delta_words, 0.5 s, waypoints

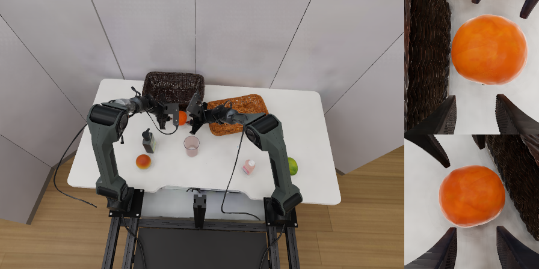R -44 965 583, -59 73 34, 37 -13 92, 36. L -141 956 603, 31 89 33, 2 34 -94, 36. Camera 1021, 1 89 46, 100 -1 0

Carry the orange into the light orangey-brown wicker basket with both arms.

R left 4 down 25 away 1 tipnear 1 L right 5 down 26 near 3 tipnear 1 cw 1 open 1
